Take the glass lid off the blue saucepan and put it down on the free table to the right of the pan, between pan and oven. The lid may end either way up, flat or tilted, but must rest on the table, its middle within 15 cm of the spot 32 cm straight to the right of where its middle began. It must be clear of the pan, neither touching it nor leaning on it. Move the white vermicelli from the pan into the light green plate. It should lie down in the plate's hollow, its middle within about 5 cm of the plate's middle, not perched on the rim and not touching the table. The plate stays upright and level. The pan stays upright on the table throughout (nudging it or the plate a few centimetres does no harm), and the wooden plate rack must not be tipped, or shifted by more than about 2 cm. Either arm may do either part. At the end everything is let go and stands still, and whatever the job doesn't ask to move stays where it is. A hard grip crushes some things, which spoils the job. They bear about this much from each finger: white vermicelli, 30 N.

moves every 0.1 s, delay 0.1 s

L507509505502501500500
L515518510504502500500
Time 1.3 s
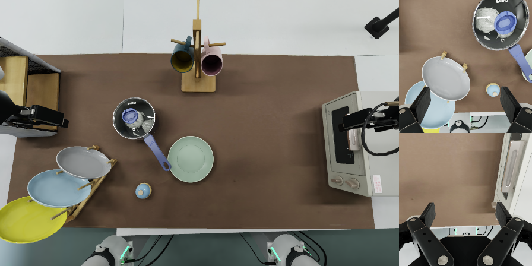C583 R600608268502599487600498498088e600549159 L404604270502600494600498499088e396551156

L524528515506504500500
L530536517507504500500
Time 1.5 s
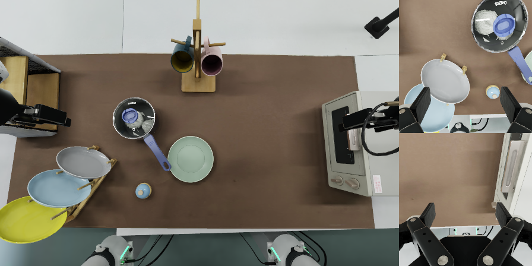C583 R600608268502599487600498498088e600549159 L405606272502600495600498498088e396551156

L532539517508505500500
L524528511506503500500
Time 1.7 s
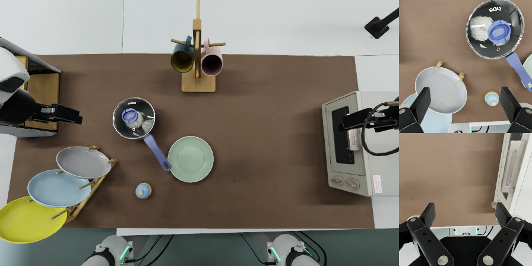C583 R600608268502599487600498498088e600549159 L409611275502600499600498495088e397551156

L523527511506503500500
L524527512507502500500
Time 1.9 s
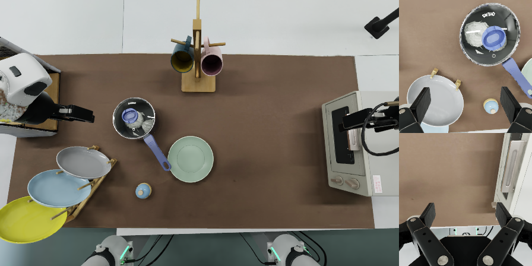C583 R600608268502599487600498498088e600549159 L414617277502600502600498492088e397551156

L528532516508503500500
L523526511506502501500
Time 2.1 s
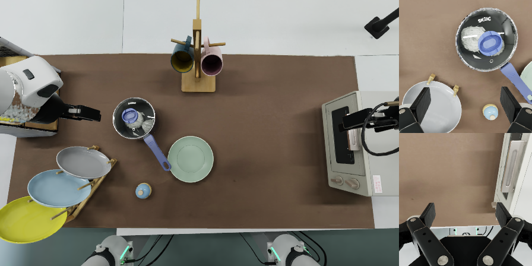C583 R600608268502599487600498498088e600549159 L417620280503600506599498490088e398552157

L524529512506502501500
L524530514507502501500
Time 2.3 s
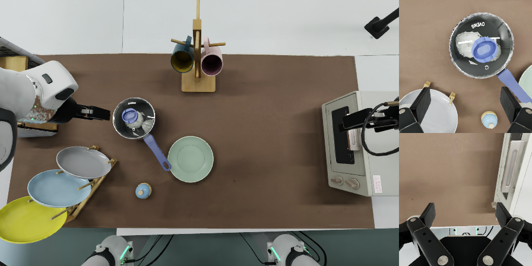C583 R600608268502599487600498498088e600549159 L420624281503600507599497489088e398552157

L526534517508503501500
L520528512506502502500
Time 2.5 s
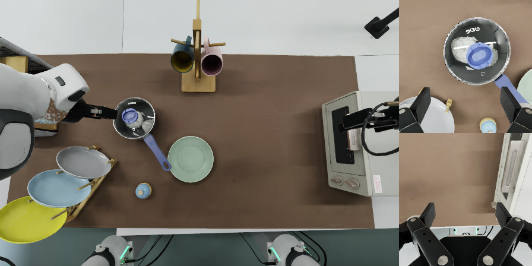C583 R600608268502599487600498498088e600549159 L425629284505599511599497486088e399552158

L516530510506502502500
L513529509505501502500
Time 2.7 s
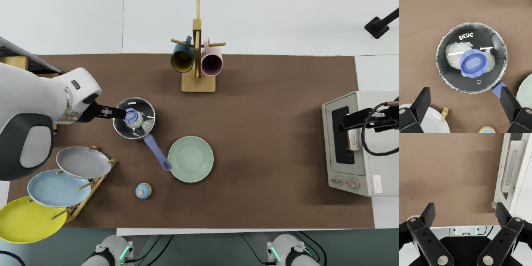C583 R600608268502599487600498498088e600549159 L427633285505599513599497485088e399552159

L511528508505501502500
L510526507505501502500
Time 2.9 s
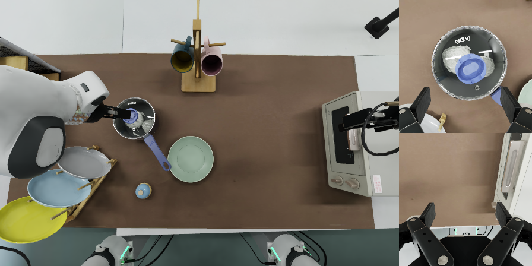C583 R600608268502599487600498498088e600549159 L429637286505599515599497484088e399553160

L510522506505501502500
L507519505504500502500
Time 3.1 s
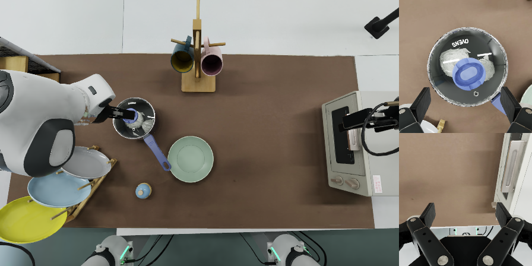C583 R600608268502599487600498498088e600549159 L430642287505598517598498483088e400553162

L505515503503499502500
L504513502502499502500
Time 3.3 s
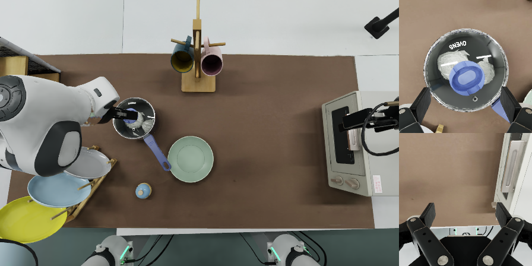C583 R600608268502599487600498498088e600549159 L431643288505598517598498483088e400553162

L503511502
L503511502
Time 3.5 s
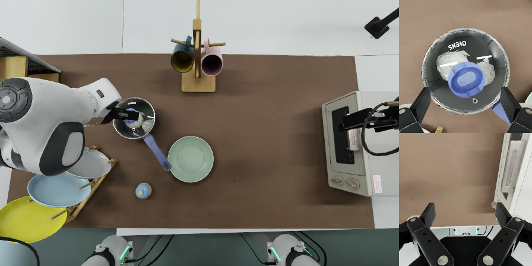C583 R600608268502599487600498498088e600549159 L431645288505598517598498483088e400553163

L503512503
L503511503
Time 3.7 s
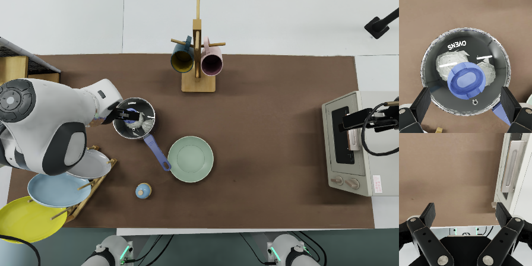C583 R600608268502599487600498498088e600549159 L431646288505598517598498483088e400554163

L503508502
L503505502
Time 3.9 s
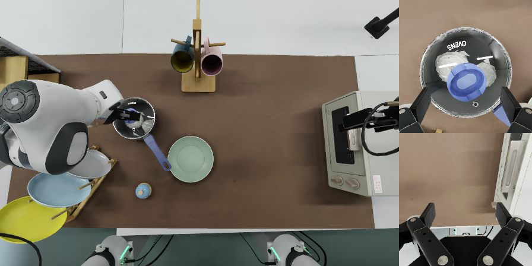C583 R600608268502599487600498498088e600549159 L431648288505598517598498483088e400554164

L503503502
L503502502
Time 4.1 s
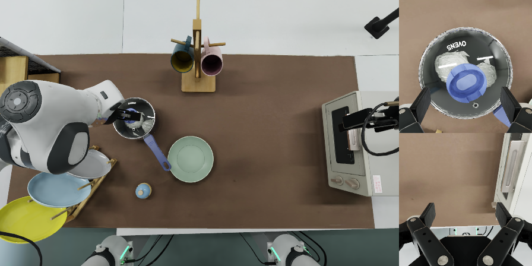C583 R600608268502599487600498498088e600549159 L431648288505598517598498483088e400554164

L503502502
L503502501
